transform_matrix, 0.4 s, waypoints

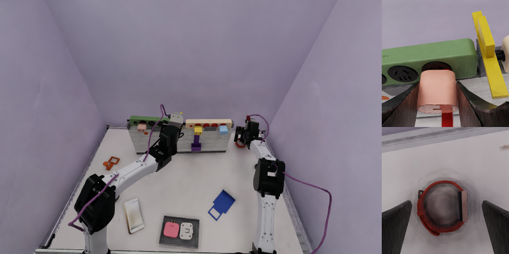R 651 -388 56, 78 -13 -61, -17 -99 -1, 86. L 526 76 273, 99 8 -13, 5 -96 -26, 43. Camera -46 -24 880, 69 -1 -72, 1 -100 3
right matrix: 0.600 -0.171 0.782 0.651 -0.114 -0.985 -0.128 -0.388 0.792 -0.012 -0.610 0.056; gripper: 0.086
left matrix: 0.143 0.048 0.989 0.526 -0.252 -0.964 0.083 0.076 0.957 -0.261 -0.126 0.273; gripper: 0.043

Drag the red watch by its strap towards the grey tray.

right matrix: 0.599 -0.170 0.782 0.651 -0.112 -0.985 -0.129 -0.388 0.793 -0.011 -0.610 0.056; gripper: 0.087
left matrix: 0.151 0.046 0.988 0.530 -0.265 -0.961 0.085 0.074 0.952 -0.274 -0.133 0.263; gripper: 0.000
